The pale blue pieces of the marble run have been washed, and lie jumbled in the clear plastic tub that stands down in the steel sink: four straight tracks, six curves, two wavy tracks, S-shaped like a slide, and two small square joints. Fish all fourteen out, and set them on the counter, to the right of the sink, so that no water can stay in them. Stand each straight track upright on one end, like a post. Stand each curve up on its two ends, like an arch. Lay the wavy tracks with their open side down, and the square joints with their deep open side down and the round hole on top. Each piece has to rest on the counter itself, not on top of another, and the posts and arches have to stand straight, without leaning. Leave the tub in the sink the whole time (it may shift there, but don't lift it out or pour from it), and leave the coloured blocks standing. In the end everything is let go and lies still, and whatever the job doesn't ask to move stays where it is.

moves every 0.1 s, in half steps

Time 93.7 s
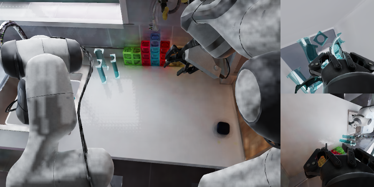C558 R516683391443582502420444519058e555563291 L344768388463593499418468548037e422618358

R438532493508484492480 L555418480502496493490
R438536494510484491490 L565418482508490483490
R438538494510484491500 L573422486511486474490
R446534499510488491500 L570434489511484472490
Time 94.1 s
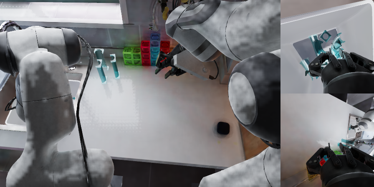C558 R506686389445584499417445509043e552564292 L352757387468595501415471543037e424606354

R439536498510486491500 L575436494513480463490
R432538496512484490500 L578436497515478458490
R446532501510488493500 L562448499513482465490
R440534500510486493500 L563442501510482462490
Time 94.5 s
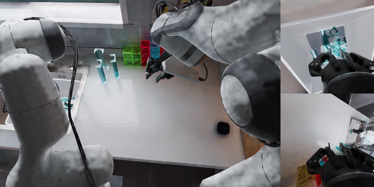C558 R497690387448585497415448500043e550565295 L362749386483598505407482533037e420594344

R436534501510484493500 L567438502509478458490
R447528504510488493500 L557448505507482465490
R438532503510486493500 L558440509504482463490
R434534500510484493500 L562434507503480460490
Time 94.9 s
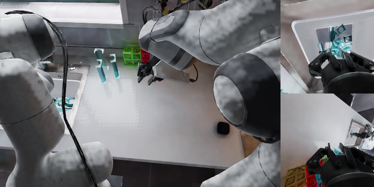C558 R489693385449586496414449492043e547566297 L370742387499600507403498525037e418586336

R447530502510488493500 L550446507501482466490e492460448
R445532503510486493500 L554440508499480465490
R447534502510486491500 L560436506496478464490
R447532504510484491500 L560438506494478464490
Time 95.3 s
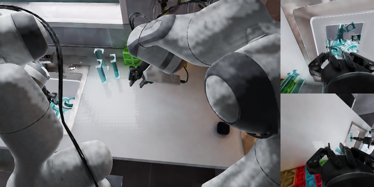C558 R480696383451587494415450485043e545567300 L379734387516598508403514518037e419580330

R447532504512484490500 L564432507493480467490
R449532504512484490500 L568430506491480469490
R449532504512484490500 L572428507491480469490
R462528504510488491500 L555442505491484476490
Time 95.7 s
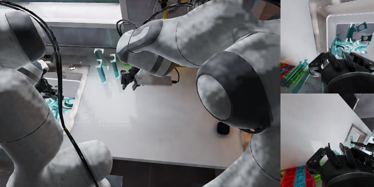C558 R473699382453588493415453477043e542569303 L389725388530595507405529512037e421575324

R464526506510488493500 L557442503492484477490
R467524507510490493500 L561440502489484476490
R464524506510488493500 L569436503489482474490
R473522508509490493500 L553448504490484480490
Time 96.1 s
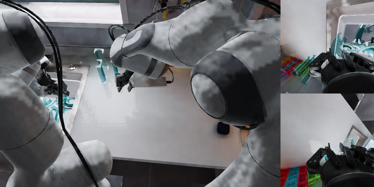C558 R468701381454589492416454471043e540570305 L399718389540591505408540506037e423572320

R475520507509492493500 L553444504488486480490
R476520509509492493500 L559442502488486479490
R475520507510492493500 L568436504487486477490
R472520506510492493500 L572434507485484477490
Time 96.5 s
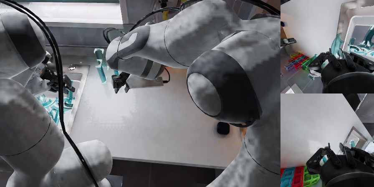C558 R465702381456589492417455467043e539571307 L408711389549587503413549501037e425570316

R472520506510492493500 L576432506485484477490
R477518506509494493500 L562444506486486481490
R477518508509494493500 L564446505486484481490
R479518508509494493500 L568448504483482478490
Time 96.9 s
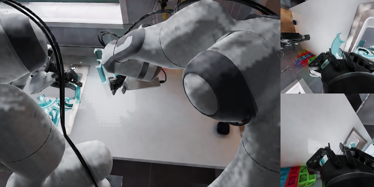C558 R462703380457590491418457463043e537572308 L419703389558581502419558495037e427568313

R477518508510494493500 L578452503480480474490
R477518508510494493500 L584456503478478473490
R480516510514492492500 L585476505473474470490
R482516511516490491500 L585494505469470469490
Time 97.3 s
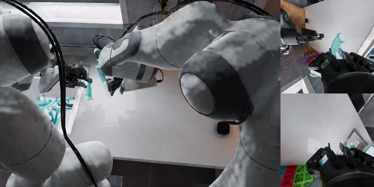C558 R460705380459591492419460458043e536573309 L433698389569572501429568483037e429568312

R486514510515492494500 L570526505467466470490
R490512509511496495500 L555554505465466472490
R494510508507498496500 L540580508466466474490
R496508509507500496500 L527594509466468476490
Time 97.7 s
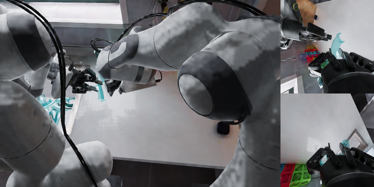C558 R459705380460591494419461455043e535573309 L443704388578563504443573464037e427570317

R496508509507500496500 L518594514467472480490
R496508509507500496500 L511588518470474483490
R495508505 L501564525476482490490
R497506503 L497554528479484491490
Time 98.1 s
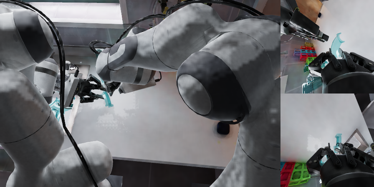C558 R458706381461592496419464453043e535574309 L447714386582556505453573450037e424576326

L496546530481484493490
L495536528484486494490
L499522527486488494490
L501510527488490495490
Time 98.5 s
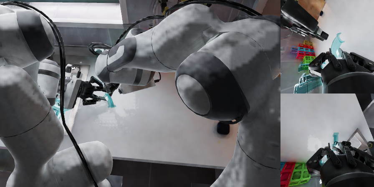C558 R458706381461592497419464454043e534574310 L449718386584554506458572445037e423578329

L501502527489490497490
L499494525491492496490
L498490523491494498490
L496486522493494498490
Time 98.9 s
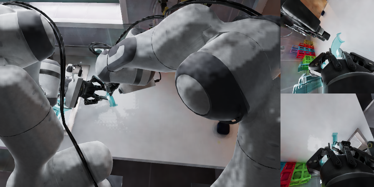C558 R458706382462592497419464454043e534574310 L450718387584553506459571443037e423578330

L498480521494494500490
L495480520494496500490
L495482518494496500490
L494486516494496500490
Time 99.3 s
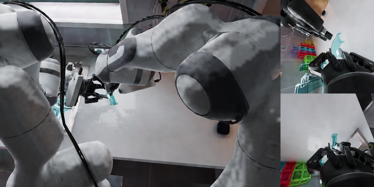C558 R458706382462592497419464454043e534574310 L451716388584553507460571442037e423578329

L494490514494496500490
L493492512494496500490
L493492512494496500490
L493492510
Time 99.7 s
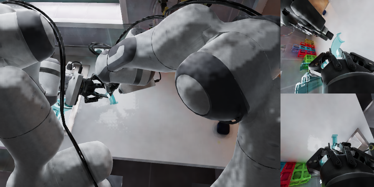C558 R458706382462592497419464454043e534574310 L450716389584554507460570441037e423578329

L494494510
L495498505
hold
hold
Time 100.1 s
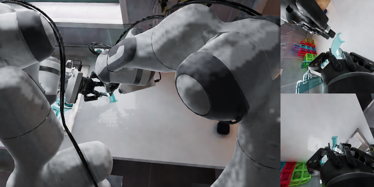C558 R458706382462592497419464454043e534574310 L450715390584554508461569440037e423577328

L499502496
hold
hold
hold
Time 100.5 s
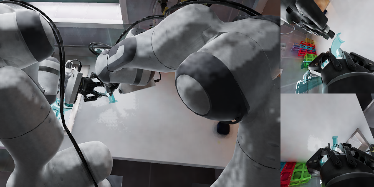C558 R458706382462592497419464454043e534574310 L450715390584554507461569440037e423577328

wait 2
R490510493497496497500
R478522488496490495500
R474534489496492495500
R471544494497494497500
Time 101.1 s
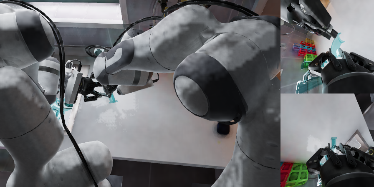C558 R456707379463593495420466451043e533574310 L450715390584554507461569440037e423577328

R477548500
R481548505
R484544511
R483538513
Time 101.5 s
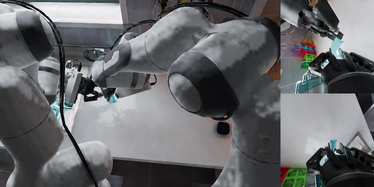C558 R455712378464593492420465451043e531577313 L450715390584554507461569440037e423578329

R485530514
R485528513
R485528513
R484530511
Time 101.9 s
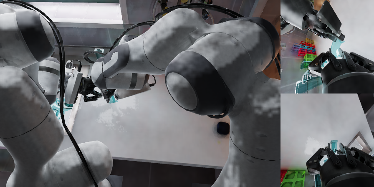C558 R454714378464593492420465451043e530578314 L450715390584554507461569440037e423578329

R484532511
R487528512
R487524512
R489518511
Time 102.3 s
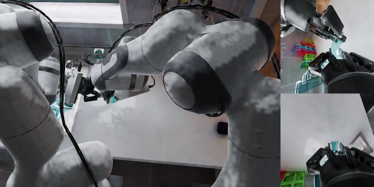C558 R453716378465593492420465451043e530579315 L450715390584554507461569440037e423578329

R489516511
R491514511
R491514511
R492514508504500501460
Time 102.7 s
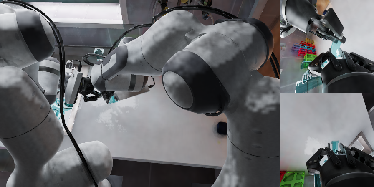C558 R453717379464593493420466451041e529580316 L450715390584554507461569440037e423578329

R493510504502500501460
R494506502500500500460
R496500501500500500471
R498498501500500500477
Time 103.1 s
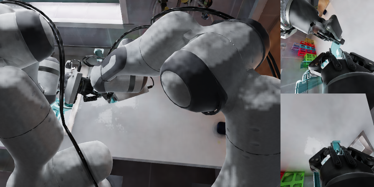C558 R452718380464593494420466451023e528581317 L449715390584554507460569440037e423578329

R498498499500500500477
R499498498500500500477 L504500499
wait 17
L504500499499500498516
L504498499499500498516
L502498499499500498516
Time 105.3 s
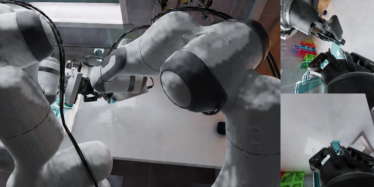C558 R452718379464593494420466451023e528580317 L451715389585553506461570440047e423578329

L499500502500500500510
R506500507 L489502505
R510502507 L485502506
R510502506 L483502507
R510502506 L485502506
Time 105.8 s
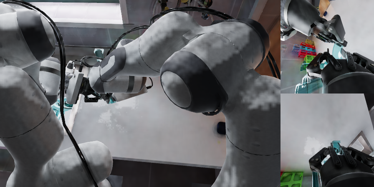C558 R451718379464593494420466451023e528580317 L452715389585552506461570440053e423578329

R508502506 L485502506
R507502504 L487502504
R504502501 L490502503
L494504500
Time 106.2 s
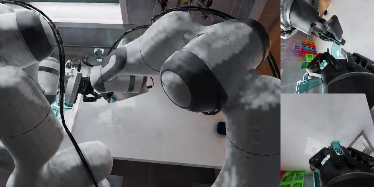C558 R452718380464593494419466451023e529580317 L450715390585553507462570440053e423578329

L476490496
L455474494
L429472493499500504500
L417468492500498506500
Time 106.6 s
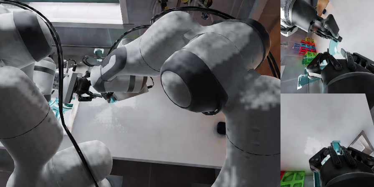C558 R452718380464593494419466451023e529580317 L443714390583555508460570440053e421578328

R526502505499506498490 L414474491498496509474
R555502512498514494490 L416484490497496511474
R580500519500520492490 L419494492496494514477
R593496520499522490490 L419502494494494516487
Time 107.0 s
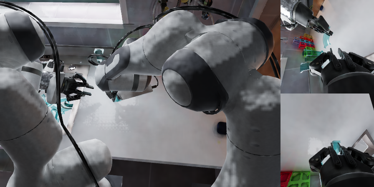C558 R459719382466594496416468456023e530580316 L429714390579560511457568440029e419577326

R596490517501520489490 L418510496495492520500
R597488512501518489490 L416516498496490522500
R596488510501516489490 L415520499496490522500
R596488510501516489490 L415522499496490522500
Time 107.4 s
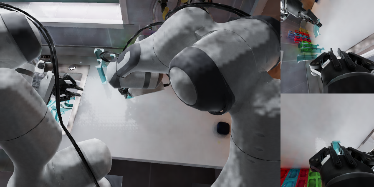C558 R473719386471596498411472463023e533577315 L416716390572568515454563438027e417577325

R594488511501514489490 L413526500495490520500
R594488509501514489490 L413528500495490520500
R594488509501514489490 L413534500495490520500
R593488507501514489490 L413538501496492522500
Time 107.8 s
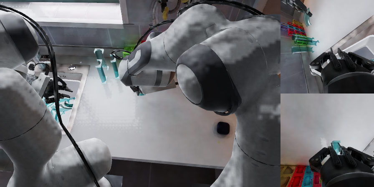C558 R487718389476597501408478469023e536575313 L402719390564575519451558436027e416578325

R591488508501514489490 L413542501496492522500
R592488510501512489490 L414544503496492522500
R592488510502512491490 L423554505491494521500
R592488510502512491490 L429564507489498522500
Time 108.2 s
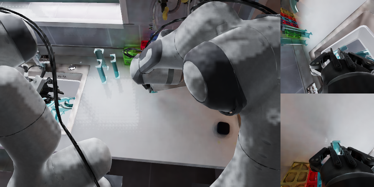C558 R501718392481598503405483474023e540573311 L390725391554582521448552432027e413580328

R592488510502512491490 L435574512488498518500
R592488510501514489490 L438580515490496515500
R590488510501514489490 L437580520491492511500
R590488510504514491490 L433580521493490510500
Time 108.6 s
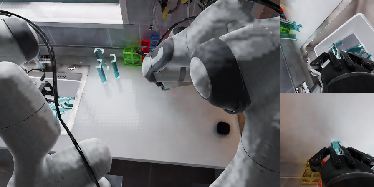C558 R515717395487599505403488479023e543572311 L380735392547586519445545430027e410587333

R588488511504514491490 L435576527494488508500
R590488510504514491490 L436574532494484508500
R589488513506514490490 L446566536492484508500
R589490514507516490490 L454560536492486508500
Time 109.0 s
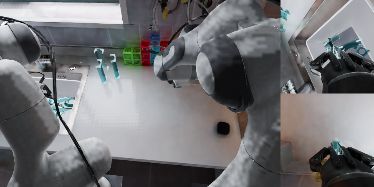C558 R529716397492599507401493486023e545571310 L371744395542589519446541427027e406594338

R587490515510516491490 L464550533492486508500
R583490514510518491490 L469544531494488508500
R574488511510518493490 L477538527493490506500
R563486511513518494490 L482532524493490506500
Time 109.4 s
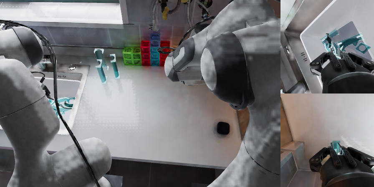C558 R542716400498599512400499494023e547571310 L367749398538591519447538424027e405600342

R550486509519522495490 L487528520493490506500
R543488507524528495490 L488526518493492506500
R527498501522524498490 L490524515495492504500
R512506497516518500490 L490522515495492504500
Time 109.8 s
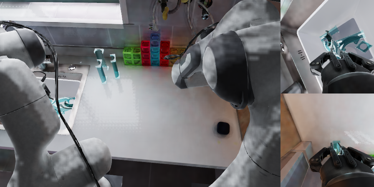C558 R549715401502598522400501505023e548571309 L365752400536592518448536422027e404603344

R501512496511510501490 L489522513495492504500
R498514499506506500490 L489522513493492506500
R499518502 L494518510495494504500
R497520505 L498514507495496504500
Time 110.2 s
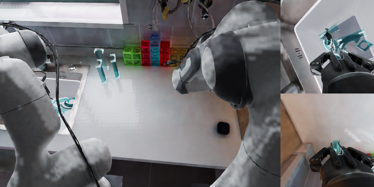C558 R549717401503597525400501508023e547571310 L363754401534592518449534421027e404605345

R497524505 L500510506496496501500
R495524505 L501508504496496501500
R495520505 L501508502496496501500
R496514507 L502508501496496501500
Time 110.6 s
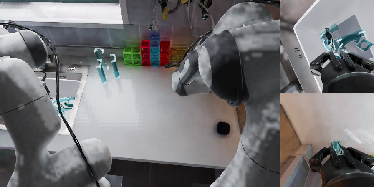C558 R549719400503597525400502508023e547572311 L363754402534592517449534421027e404605345

R498510507 L502506501
R498506509 L501504502
R498504509
R498504509
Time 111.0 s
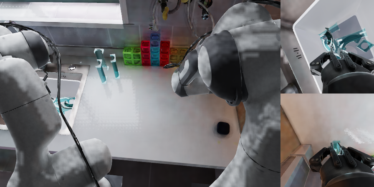C558 R549719400503597525400501508023e547572312 L363755402533593517450532420027e405606346

R498506507
R498504507
R500504506
R500502506
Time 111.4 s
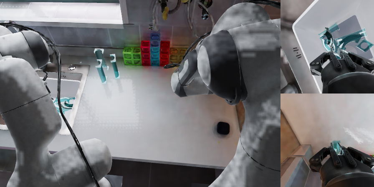C558 R549720401503597525400501509023e546573313 L363755402533593517450532420027e405606346

R499500504
hold
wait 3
R499508498 L520518497
R499516498502498499490 L536538494
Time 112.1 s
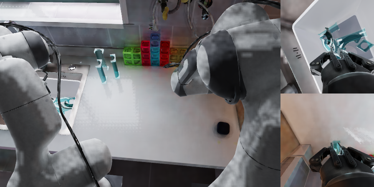C558 R549720401503597526400501509023e546573313 L363756402533593516450532419027e405606346

R502522499 L546550493
R504526499 L552554494
R504524499 L543550496
R504522499 L531542500
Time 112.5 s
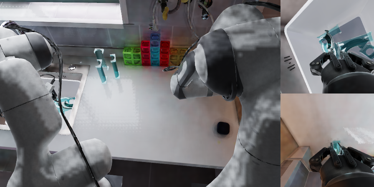C558 R549724401503596526400501510023e546575316 L370763401533593515451531419027e405610348

R502518501 L521534502
R502516501 L516528504
R503516503 L510524507
R503516503 L509522510
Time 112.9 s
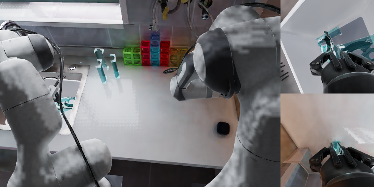C558 R548726401503596526400500510023e546576318 L372767400533593515451531419027e405612349

R503512503 L508522512
R503508503 L508522512
R502506501 L508522512
R504506499 L508522512
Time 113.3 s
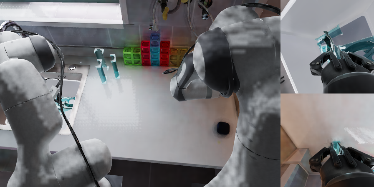C558 R548727401503596527400500510023e546577319 L373770401533593515450530419027e405614350

R504506499 L507516510
R504506499 L505510509
R503506497 L503506510
R503506497 L502502508
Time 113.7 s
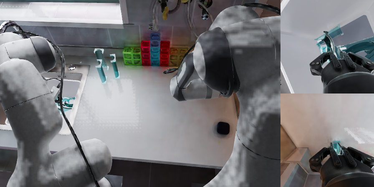C558 R549727402503596527400501508023e546577319 L373771401533593515450531419027e405615350

R503506497 L502502508
R503506497 L502502506
R503506497499502498516 L501502504502500499473
R503506497499502498516 L501502502500500500473
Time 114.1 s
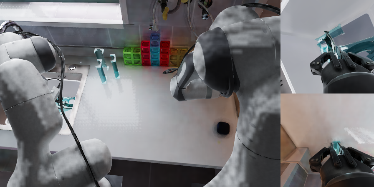C558 R549727401503596527400501508027e546577319 L373771402533593516450532419019e405615351

R503506497499502498516 L500500500500500500475
R500500500499500498508 L500500500500500500485
R497492503 L500500500500500500493
R497492503 L500500500500500500494
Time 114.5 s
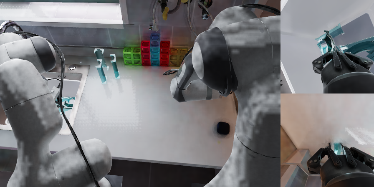C558 R549728401504596526400501509039e546578320 L373772402533593516450532420006e405615351

R497492503 L500500500500500500494
R496492501
R496492501
R496492501
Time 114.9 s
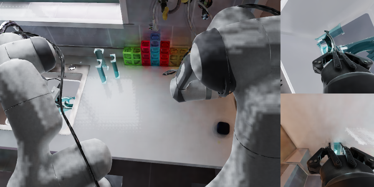C558 R549728401504596527400502508039e545578320 L373772402533593516450532419006e405615351

R498494501
R499494498
R499496496
R499496496
R499496496
R499496496
R499496496
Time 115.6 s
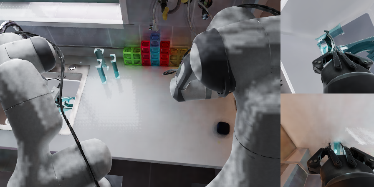C558 R549728402504596527400502508039e545578320 L373772402533593516450532419006e405615351

R499496496
R499496496
hold
hold
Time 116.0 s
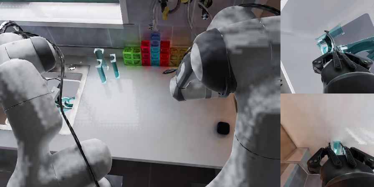C558 R549727402504596526400502509039e545577319 L373772402533593516450532419006e405615351

hold
hold
hold
hold
hold
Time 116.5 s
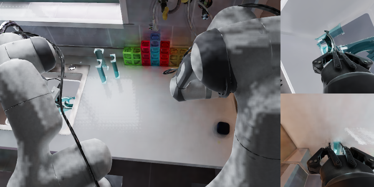C558 R549727401504596526400502509039e545577319 L373772402533593516450532420006e405615351

hold
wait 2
R498470494 L500478500
R498440484 L500458500
R481410476500502508500 L501418498499496496494
